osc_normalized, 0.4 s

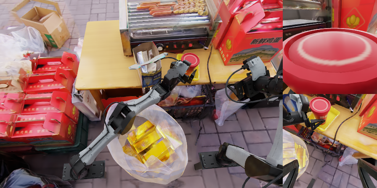R 257 -372 241, 66 21 -72, 40 -91 10, 97. L 480 -242 66, 70 -71 -6, -71 -70 0, 97. Camera -87 42 816, 48 -1 -88, -7 -100 -2

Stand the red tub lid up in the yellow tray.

[0.000, 0.000, 0.000, 0.000, 0.000, 0.000, -1.00, -0.147, 0.125, -0.007, 0.008, 0.005, 0.289, -1.00]
